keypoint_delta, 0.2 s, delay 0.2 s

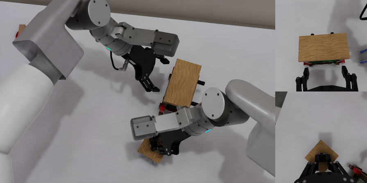R 43 895 184, -48 87 -12, -25 0 97, 17. L 56 860 352, 61 77 -20, -32 1 -95, 72. Camera 993, 0 94 34, 100 0 0

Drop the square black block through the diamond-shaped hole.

R500506500497500516505500483 L497501502499500498499500508
